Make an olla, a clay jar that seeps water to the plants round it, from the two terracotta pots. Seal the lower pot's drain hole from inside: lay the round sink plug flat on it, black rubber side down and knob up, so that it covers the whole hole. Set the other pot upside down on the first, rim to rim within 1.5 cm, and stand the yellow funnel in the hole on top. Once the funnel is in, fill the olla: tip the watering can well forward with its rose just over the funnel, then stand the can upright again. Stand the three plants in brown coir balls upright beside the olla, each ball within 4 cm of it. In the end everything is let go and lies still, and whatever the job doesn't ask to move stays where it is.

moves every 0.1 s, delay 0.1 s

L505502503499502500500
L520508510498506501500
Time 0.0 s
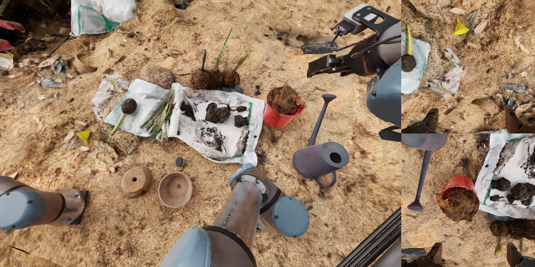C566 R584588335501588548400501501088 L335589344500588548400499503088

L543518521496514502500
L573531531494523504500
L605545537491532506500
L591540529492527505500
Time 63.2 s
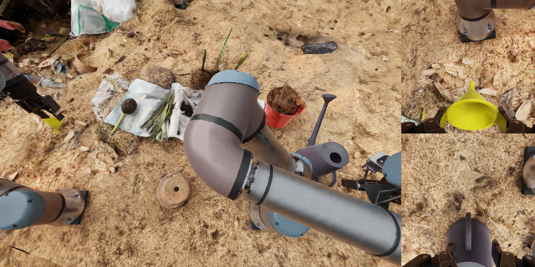C566 R625642265501598520400500507052 L353636327515593467403519512069

L510466495505509495490
L506479497503506497490
L504488499502503499490
L503494500
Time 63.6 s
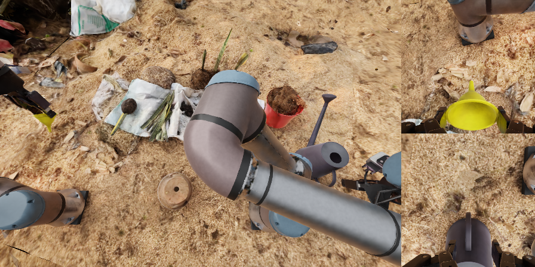C566 R625642265501598520400500507052 L355626325516594470405523521069

L502497500
L502498501
hold
hold
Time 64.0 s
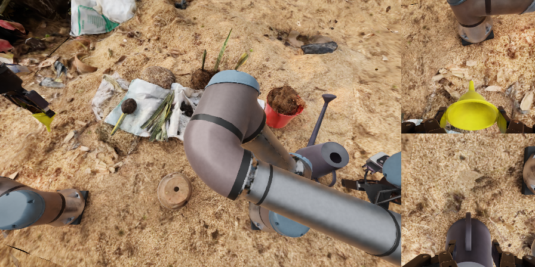C566 R625642265501598520400500507052 L356625325516594471405523522069

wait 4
L502502501500501500490
L510505505502504500490
L523510510505508500490
L540515515508514500490
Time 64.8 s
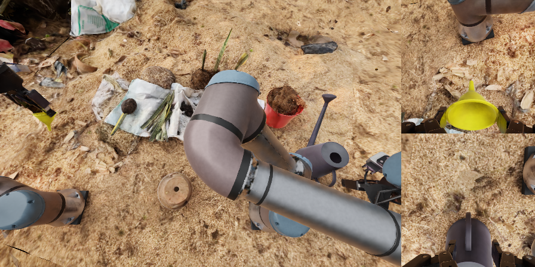C566 R625642265501598520400500507052 L357625326516595471405523523069

L558521519511520499490
L578526520515525498490
L597529517518530497490
L615531510520534495490
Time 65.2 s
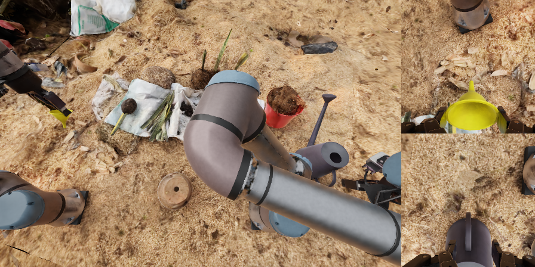C566 R625642265501598520400500507052 L370629330513597478410521539069

L631531499522537493490
L604524494517529494490
L613523481518530492490
L620521466518532490490
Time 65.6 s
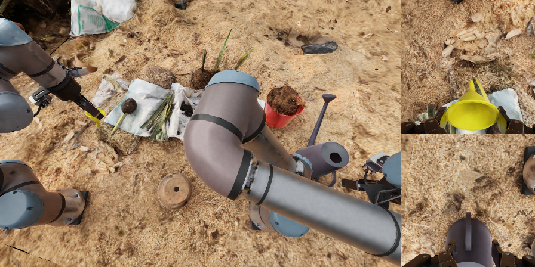C566 R625642265501598520400500507052 L397636332513599491426516565069

L596516469514526492490
L607516454515529489490
L612514438515531487490
L589511446512525489490
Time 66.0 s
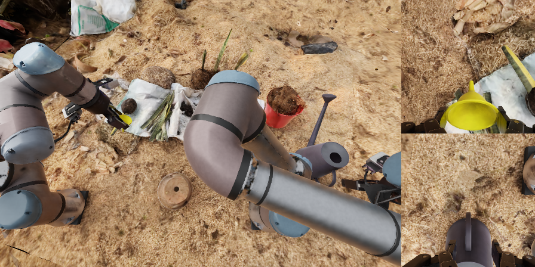C566 R625642265501598520400500507052 L423640325519598500444511582069

L594510430512527486490
L593508415512529484490
L572506429509523487490
L572505416509525486490
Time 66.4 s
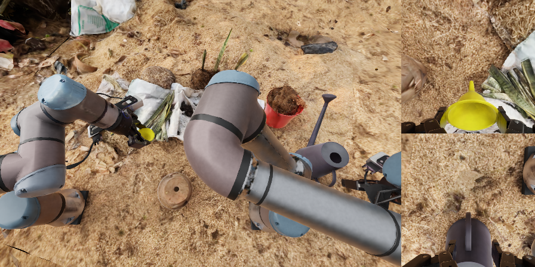C566 R625642265501598520400500507052 L447643309531595505466506594069

L567503407507525485490
L564501398507526484490
L557500395505525484490
L546499401504523485490
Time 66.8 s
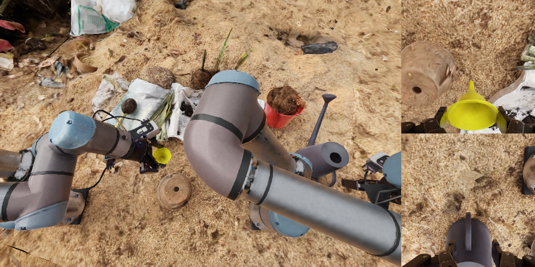C566 R625642265501598520400500507052 L464643288544590503487503599069

L533498416503519487490
L522499437502514490490
L512499459501509494490
L506500477500505497490
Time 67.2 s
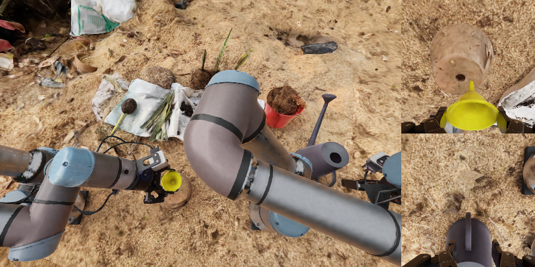C566 R625642265501598520400500507052 L473643267554584498504500600069

L502501488
L501501495
L500501498
L499502499
